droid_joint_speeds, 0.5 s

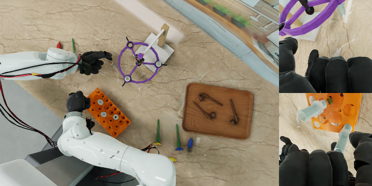R joints -18 -77 -27 -113 -52 39 43, 283 112 91, 6 -8 -99, -74 -67 1, 26, tips -28 -116 187, -10 -154 199, -24 -119 109, -11 -114 98, 0 -120 88. L joints 49 -37 -19 -98 -115 16 40, 498 135 103, 71 -71 -5, -6 2 -100, 30, tips -44 132 201, -34 165 195, -32 128 106, -16 126 95, -5 130 83. Camera 352 -123 1292, 9 6 -99, 61 -79 0

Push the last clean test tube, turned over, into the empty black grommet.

[0.17, 0.36, 0.19, -0.29, 0.24, -0.34, -0.16, 0.70, 0.000, 0.000, 0.000, 0.000, 0.000, 0.000, 0.000, 0.000, 0.000, 0.000, 0.000, 0.000, 0.000, 0.000, 0.000, 0.00, 0.00, 0.00, 0.00, 0.00, 0.00, 0.00, 0.65, 0.000, 0.000, 0.000, 0.000, 0.000, 0.000, 0.000, 0.000, 0.000, 0.000, 0.000, 0.000, 0.000, 0.000, 0.000]
